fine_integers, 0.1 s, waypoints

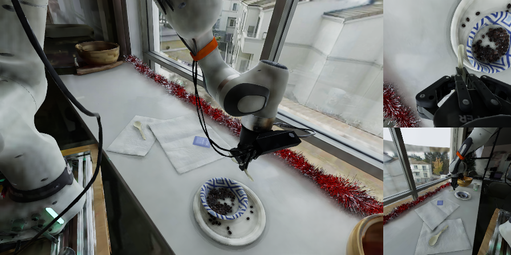R 561 -118 87, 0 -5 -100, -100 4 0, 9. Camera 179 -427 558, 38 71 -59, 90 -42 8
56106,-11845,8713,21550,-22344,535,926

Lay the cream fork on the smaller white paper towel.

52508,-8242,9222,20450,-23336,589,10
